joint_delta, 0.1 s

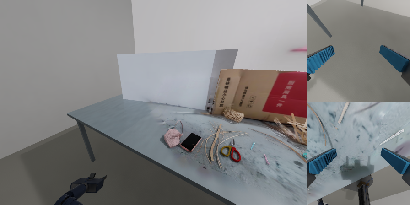R joints 66 63 26 76 11 69 -6, 306 -748 108, 0 0 -100, -90 -43 0, 92. L joints -79 -90 105 -101 20 44 -22, 583 422 -271, 75 1 -67, 1 -100 0, 92. Torso joints 330. Base. Head 0 23. Camera 136 -3 505, 92 3 -38, 3 -100 -1

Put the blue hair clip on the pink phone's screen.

R500500500500500500500499 B510501509
